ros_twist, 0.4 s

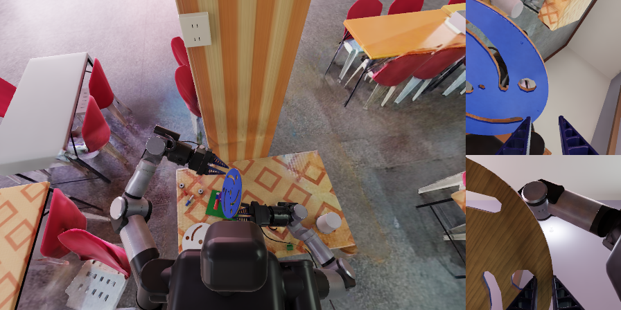R 233 -21 428, -3 97 23, -100 -4 3, 15. L 395 14 533, -18 -90 -39, 51 -42 75, 28. Camera 37 -32 1314, 48 2 -88, 0 -100 -2

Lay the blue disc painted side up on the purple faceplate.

right_twist: {linear: {x: -0.004, y: 0.012, z: 0.007}, angular: {x: 0.06, y: 0.01, z: -0.02}}
right_gripper: {position: 0.000}
left_twist: {linear: {x: 0.000, y: 0.000, z: 0.000}, angular: {x: 0.00, y: 0.00, z: 0.00}}
left_gripper: {position: 0.028}
